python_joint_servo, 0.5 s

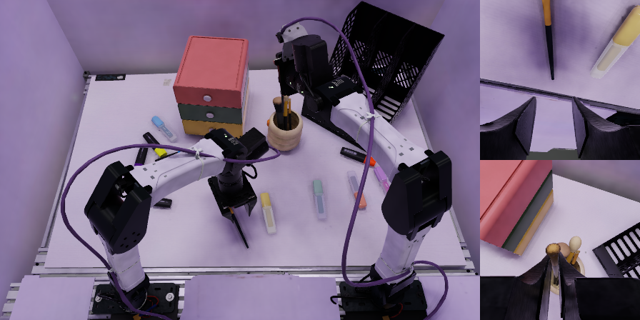R joints 27 103 97 -19 6 2, 485 -72 264, 85 32 -43, 36 -93 2, 7. L joints -48 102 80 -67 2 -70, 186 44 90, -2 -3 -100, 38 -92 2, 41. Camera -184 20 942, 53 2 -85, -1 -100 -3
right.servo_j([0.470, 1.804, 1.697, -0.335, 0.106, 0.034])
right.gripper.move(0.007)
left.servo_j([-0.837, 1.789, 1.396, -1.165, 0.033, -1.217])
left.gripper.move(0.041)

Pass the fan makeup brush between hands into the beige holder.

right.servo_j([0.475, 1.806, 1.671, -0.316, 0.121, 0.015])
right.gripper.move(0.000)
left.servo_j([-0.843, 1.793, 1.372, -1.157, 0.007, -1.235])
